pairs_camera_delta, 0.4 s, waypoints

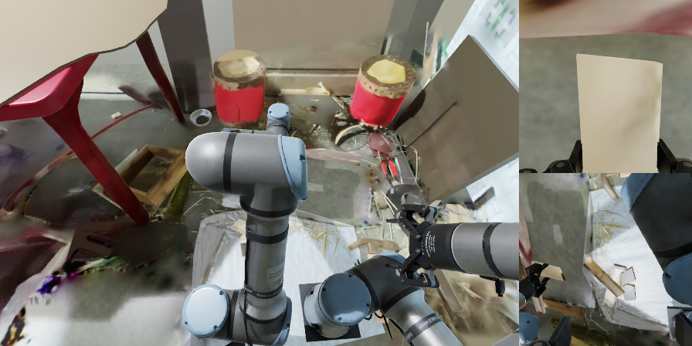R 272 147 581, -30 19 94, -13 96 -24, 88. L 73 -31 1173, 2 55 83, 98 16 -13, 64. Camera 1006, -2 -55 -84

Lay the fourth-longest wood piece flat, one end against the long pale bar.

R: position x=+0 y=+0 z=+0 rotation rx=+0.0 ry=+0.0 rz=+0.1 | L: position x=+2 y=+8 z=+22 grip=-40
